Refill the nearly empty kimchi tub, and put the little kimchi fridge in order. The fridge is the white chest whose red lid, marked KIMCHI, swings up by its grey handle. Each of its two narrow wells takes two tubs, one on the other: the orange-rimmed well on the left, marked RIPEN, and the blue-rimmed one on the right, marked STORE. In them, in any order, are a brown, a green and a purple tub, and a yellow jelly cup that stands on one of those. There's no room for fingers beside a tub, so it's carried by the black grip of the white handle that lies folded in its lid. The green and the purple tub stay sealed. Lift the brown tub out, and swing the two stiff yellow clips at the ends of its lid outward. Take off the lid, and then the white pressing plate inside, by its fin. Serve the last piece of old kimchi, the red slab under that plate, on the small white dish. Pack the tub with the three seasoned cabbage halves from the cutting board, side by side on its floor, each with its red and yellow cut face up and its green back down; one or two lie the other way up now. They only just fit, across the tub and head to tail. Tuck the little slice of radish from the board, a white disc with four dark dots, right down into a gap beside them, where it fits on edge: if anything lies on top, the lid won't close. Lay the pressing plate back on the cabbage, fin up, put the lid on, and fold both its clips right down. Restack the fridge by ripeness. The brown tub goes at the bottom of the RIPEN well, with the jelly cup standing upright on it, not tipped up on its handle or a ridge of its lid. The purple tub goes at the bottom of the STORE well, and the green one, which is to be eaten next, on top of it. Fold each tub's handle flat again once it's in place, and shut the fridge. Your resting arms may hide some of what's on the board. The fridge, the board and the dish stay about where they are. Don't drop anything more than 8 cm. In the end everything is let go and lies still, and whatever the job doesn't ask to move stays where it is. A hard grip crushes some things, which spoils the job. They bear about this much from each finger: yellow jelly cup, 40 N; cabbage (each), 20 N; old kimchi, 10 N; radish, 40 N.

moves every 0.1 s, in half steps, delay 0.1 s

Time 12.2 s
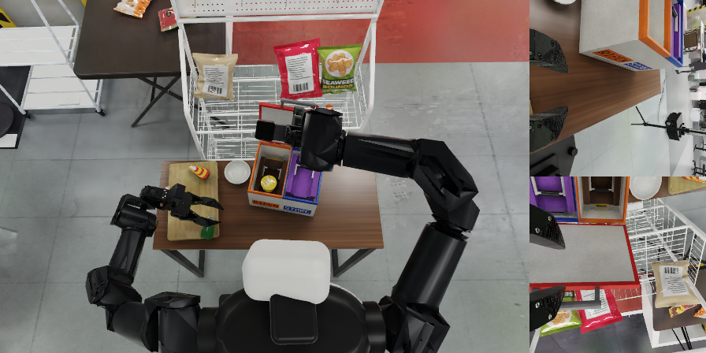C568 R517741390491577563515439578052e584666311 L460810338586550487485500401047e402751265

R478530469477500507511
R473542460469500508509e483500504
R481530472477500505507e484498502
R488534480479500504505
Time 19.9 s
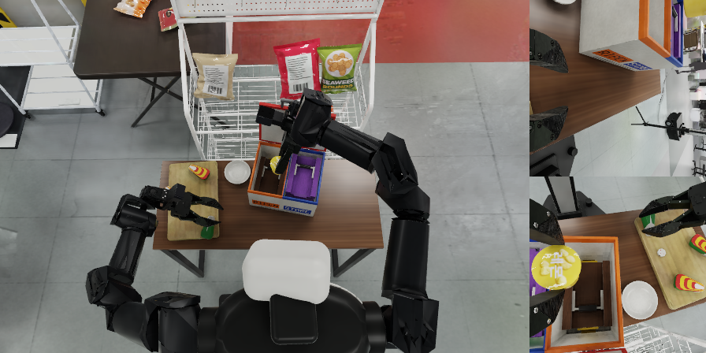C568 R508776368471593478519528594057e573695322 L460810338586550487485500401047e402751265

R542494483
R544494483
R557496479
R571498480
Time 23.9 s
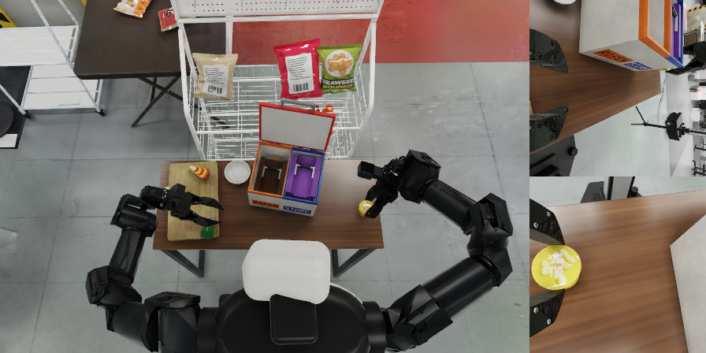C568 R586821345471593478519528594057e626713292 L460810338586550487485500401047e402751265

R498508502
R498502502500500500516
R496500502500500500516
R496500502500500500513
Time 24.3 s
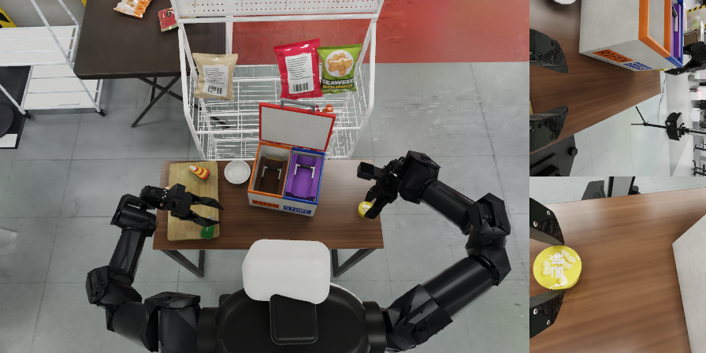C568 R586823345472593478519528594065e626714293 L460810338586550487485500401047e402751265

R498500502500500500507
hold
hold
hold
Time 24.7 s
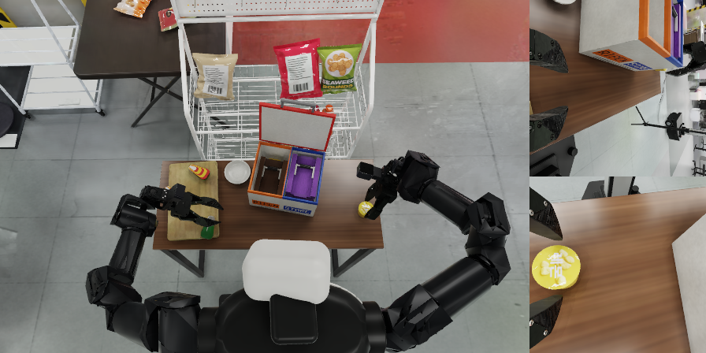C568 R585823346472593478519528594071e626713292 L460810338586550487485500401047e402751265

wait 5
R498454500
R498408500
R474398517502498502495
R451410526502498502495
R432418530502498500494
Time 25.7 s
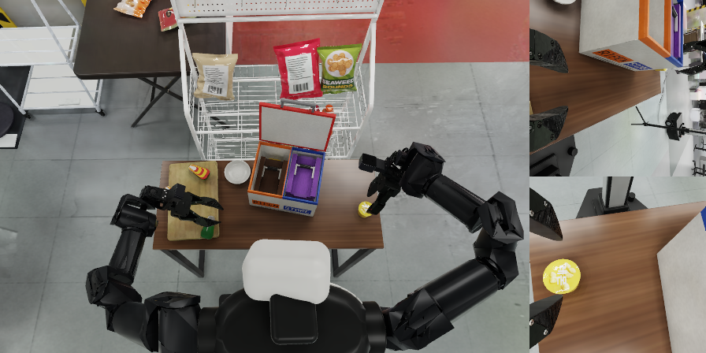C568 R583807347471593477519529594070e627708292 L460810338586550487485500401047e402751265

R423420535502498500491
R417422538502498500487
R419426539504500500488e461488542
R425446535506498501487e463496536
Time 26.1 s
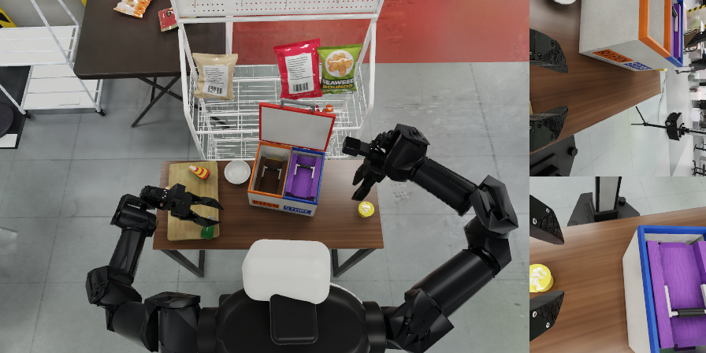C568 R567792353472593478519528594060e621703299 L460810338586550487485500401047e402751265

R430468530506498501488
R436480527504500498492
R462486518504500498495
R459492519506500499491
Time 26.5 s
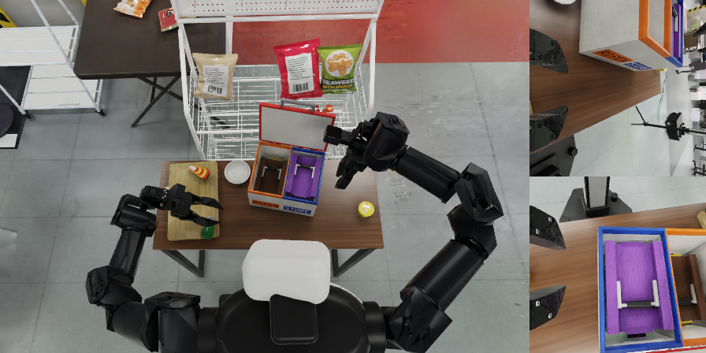C568 R554785359472594481519525595047e613702306 L460810338586550487485500401047e402751265

R447498526508500497492
R430498526508498499493
R458500515
R460500517506500499492
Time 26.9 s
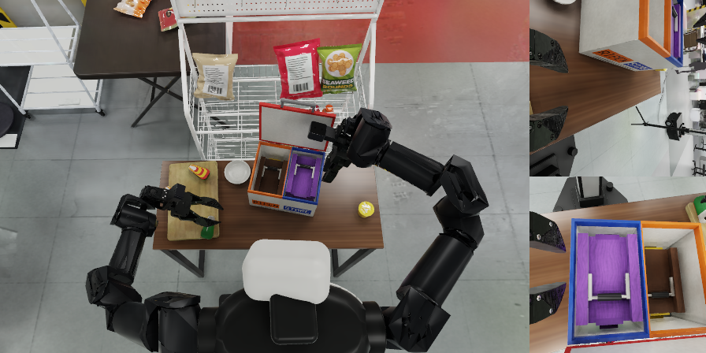C568 R543784364474595486519519596040e606702312 L460810338586550487485500401047e402751265

R447502526510502497493
R428500526510498497494
R456502517
R458504517508500499495
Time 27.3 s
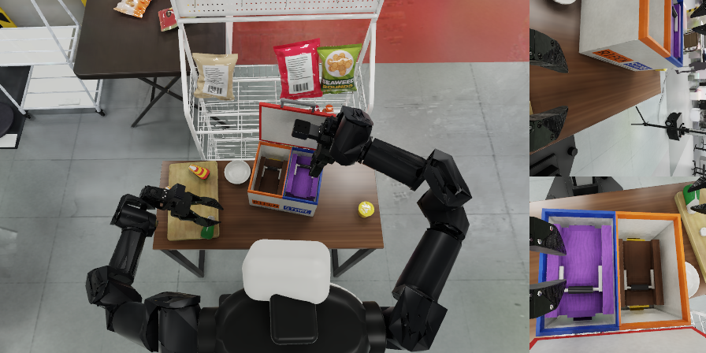C568 R533784369476597492519513597033e598703316 L460810338586550487485500401047e402751265

R448506528512502497500
R431504524512498497500
R458504515508500497500
R460506517510500497500
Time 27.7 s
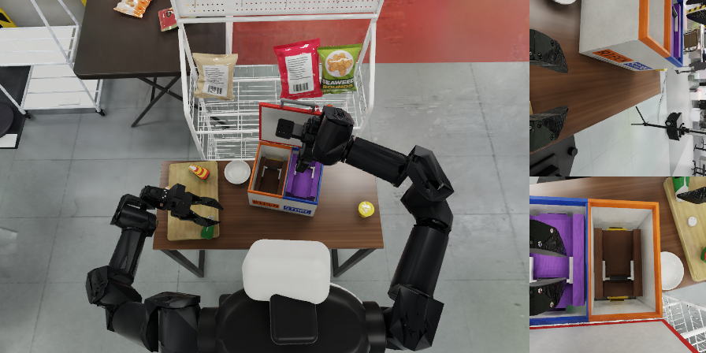C568 R522785374478597500519504598029e589705319 L460810338586550487485500401047e402751265

R449508526515502496500
R439508519515500496500
R456506515512500497500
R466506514508500497500
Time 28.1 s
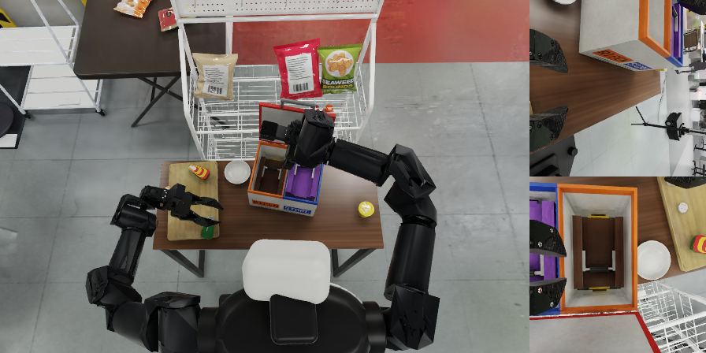C568 R512786379481598511520493598029e581707321 L460810338586550487485500401047e402751265

R472506513508500499500
R475506509506500499500
R481506506504500498500
R481502506504498498500
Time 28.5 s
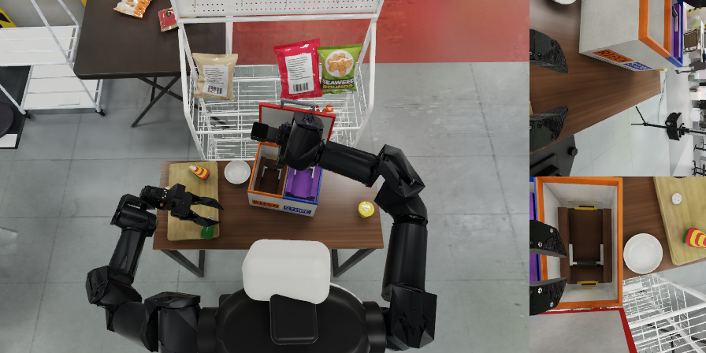C568 R507787381482597516520488597029e575709322 L460810338586550487485500401047e402751265

R487504507504500498500
R489504507
R487504505504500498500e488490503
R487502507e488488503
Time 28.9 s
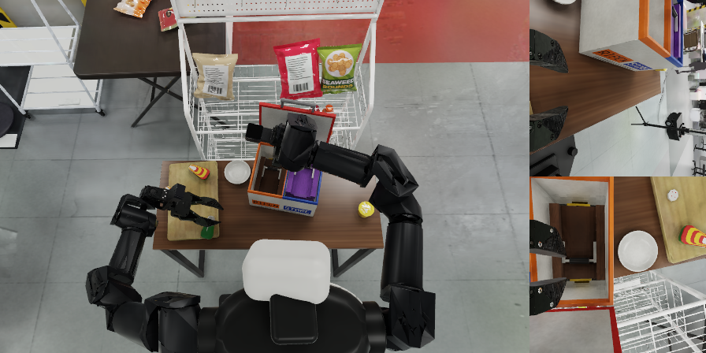C568 R504787382483597519519485597029e572709322 L460810338586550487485500401047e402751265

R493500505
hold
hold
hold
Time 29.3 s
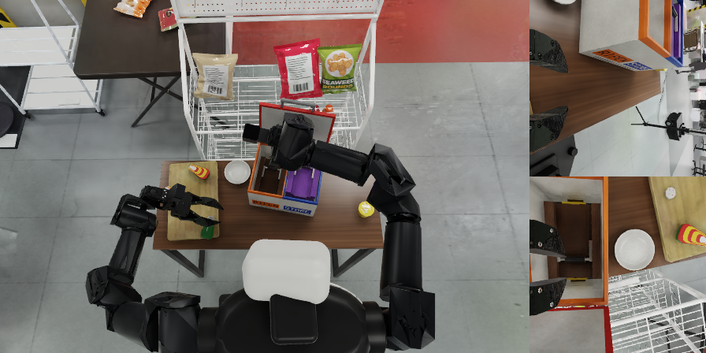C568 R502787383483597520519483597029e571709322 L460810338586550487485500401047e402751265

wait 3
R502530500
R502560502
R502560496
R501556494500500500500
R500550498
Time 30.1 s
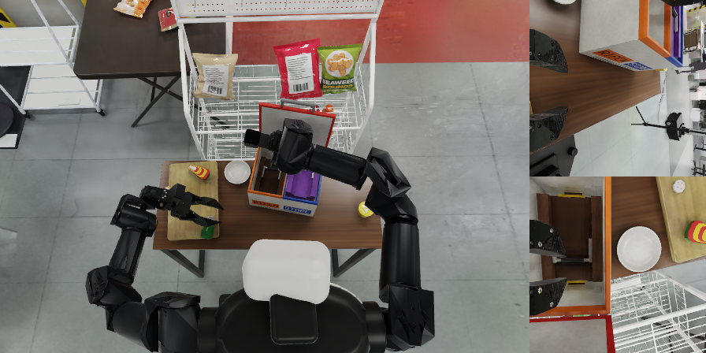C568 R503796384483596521519482597029e570713322 L460810338586550487485500401047e402751265

R501550494
R500538500
R500532498
R500526498
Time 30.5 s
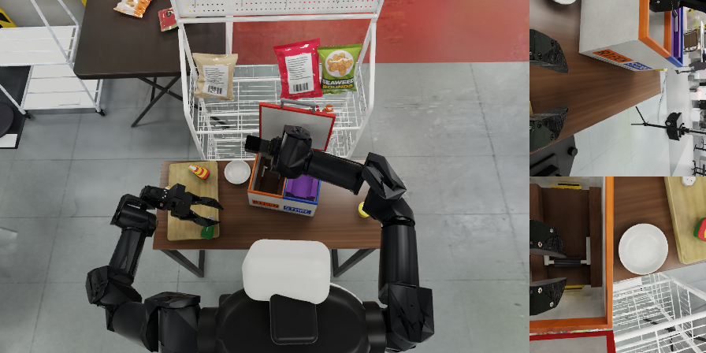C568 R502805384483596521519482597029e569718321 L460810338586550487485500401047e402751265

R500522498
R500516498
R500514498
R500514498
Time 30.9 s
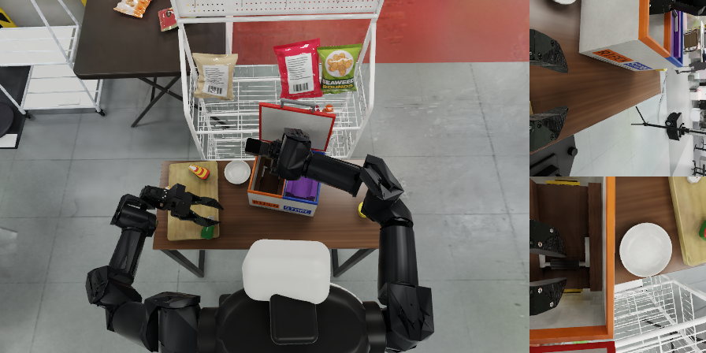C568 R503809384483596521519482597029e569720320 L460810338586550487485500401047e402751265

R500516498
R500516498
R500510498500500500471
R500504498500500500471
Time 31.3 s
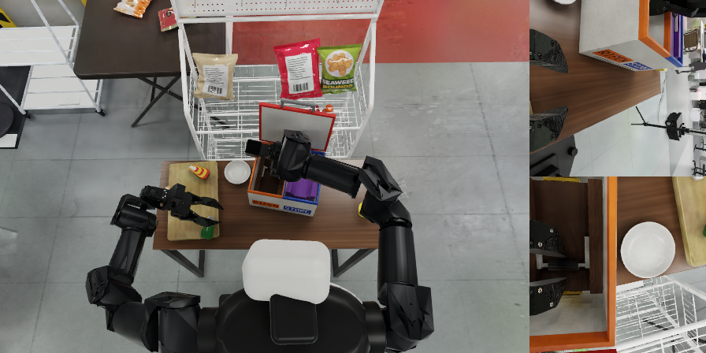C568 R503811384483596521519482597026e569722320 L460810338586550487485500401047e402751265

R500502498500500500479
R500502498500500500488
R500502498500500500488
R500500498500500500488
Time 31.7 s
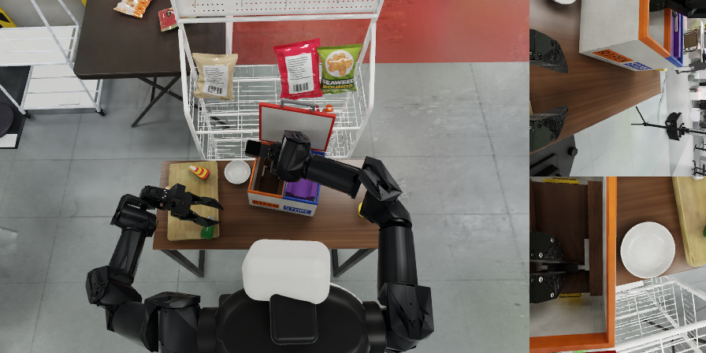C568 R502811384483596521519482597013e569722320 L460810338586550487485500401047e402751265

hold
hold
hold
hold
R499484494496500502490
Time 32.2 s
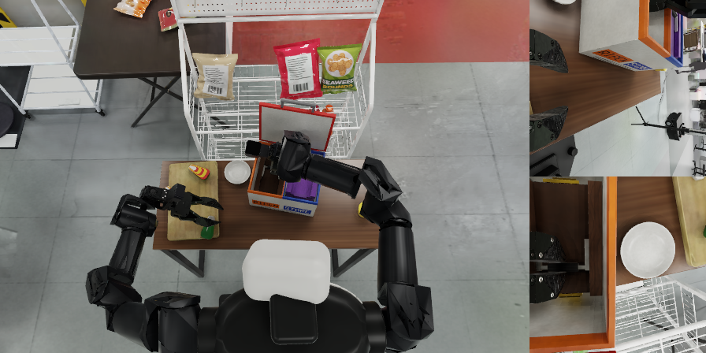C568 R502811384483596521519482596013e569722320 L460810338586550487485500401047e402751265

R497466490494500501490
R494458485490500503490
R491460477485500504490
R490468469481500504490
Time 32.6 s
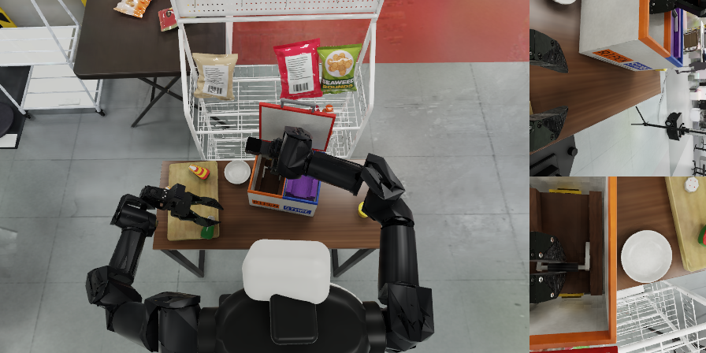C568 R503806380482597515520488597013e569718321 L460810338586550487485500401047e402751265

R488476464479500506490
R490472479488500503490
R495464495
R497444506
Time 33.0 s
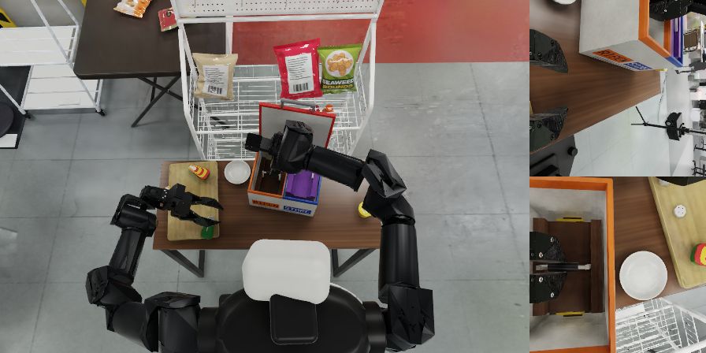C568 R501802374480598503520501598013e569714322 L460810338586550487485500401047e402751265

R497430508
R497424510
R497424512
R497424510
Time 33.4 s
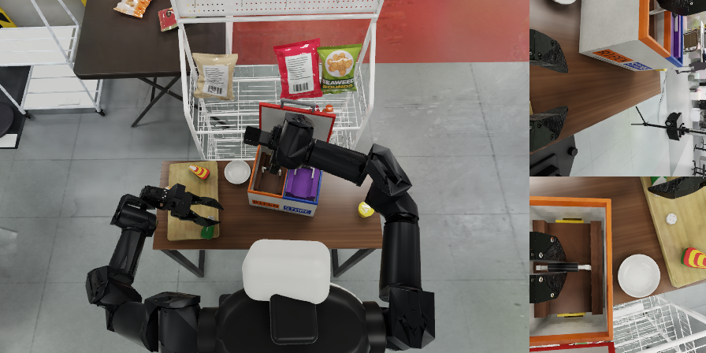C568 R501790374481598503520501598013e569708322 L460810338586550487485500401047e402751265

R497424510
R495424509
R495424509
R495424507e498440496
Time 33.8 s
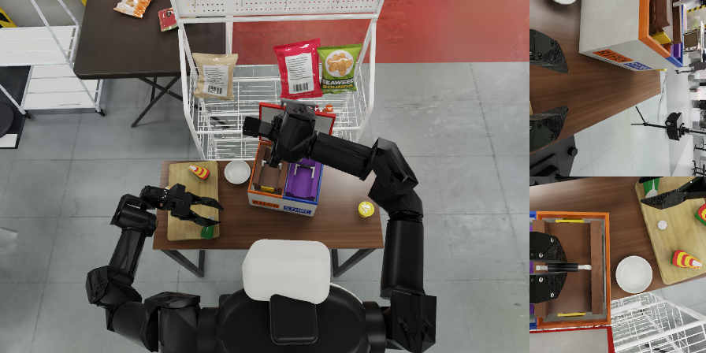C568 R501777374480598503520501598013e570700323 L460810338586550487485500401047e402751265

R495426507e499438494
R501424512506498501490
R499426506
R499432476504482500490
